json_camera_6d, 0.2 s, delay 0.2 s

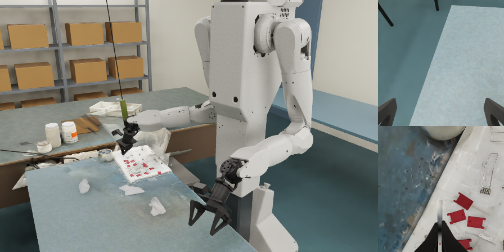R -374 154 1897, -32 80 51, 57 -27 78, 4. L 40 316 1043, -50 78 -37, -68 -9 73, 90. Base. Head -55 55. Camera 882, 0 -94 -34
{"right": {"position": [-0.374, 0.154, 1.897], "rotation": [-0.755, -0.543, 0.366, 0.570, -0.269, 0.776], "gripper": 0.004}, "left": {"position": [0.040, 0.316, 1.043], "rotation": [-0.536, -0.619, -0.574, -0.680, -0.086, 0.728], "gripper": 0.090}, "base": [0.000, 0.000, 0.000], "head": [-0.961, 0.967]}

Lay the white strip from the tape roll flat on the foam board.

{"right": {"position": [-0.378, 0.176, 1.913], "rotation": [-0.684, -0.453, 0.571, 0.710, -0.233, 0.665], "gripper": 0.000}, "left": {"position": [0.040, 0.316, 1.043], "rotation": [-0.536, -0.619, -0.574, -0.680, -0.086, 0.728], "gripper": 0.090}, "base": [0.000, 0.000, 0.000], "head": [-0.960, 0.968]}
